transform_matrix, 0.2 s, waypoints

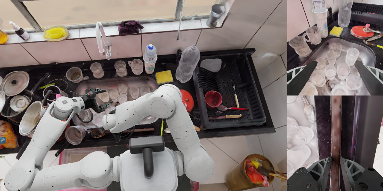R 210 155 26, 0 7 -100, -100 0 0, 19. L 382 188 184, 39 -72 -57, -88 -47 0, 82. Camera -7 5 1182, 35 -1 -94, -8 -100 -1
right matrix: -0.004 -1.000 -0.001 0.210 -0.998 0.004 0.066 0.155 -0.066 0.001 -0.998 0.026; gripper: 0.019
left matrix: 0.267 -0.883 0.386 0.382 -0.506 -0.470 -0.724 0.188 0.820 -0.002 -0.572 0.184; gripper: 0.082

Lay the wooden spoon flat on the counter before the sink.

right matrix: -0.012 -1.000 -0.002 0.211 -0.998 0.012 0.066 0.155 -0.066 0.002 -0.998 0.014; gripper: 0.033
left matrix: 0.267 -0.883 0.386 0.382 -0.506 -0.470 -0.724 0.188 0.820 -0.002 -0.572 0.183
